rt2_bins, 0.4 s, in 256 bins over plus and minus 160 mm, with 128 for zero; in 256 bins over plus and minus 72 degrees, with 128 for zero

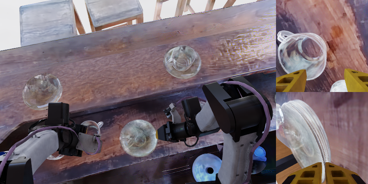R 214 -77 40, 0 74 -67, -1 -67 -74, 3. L 209 204 101, 11 -20 -98, -96 22 -15, 48. Camera 50 17 940, 36 -3 -93, -8 -100 0

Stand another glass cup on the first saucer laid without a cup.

0 128 128 128 128 128 128 255 131 120 104 128 128 134 155
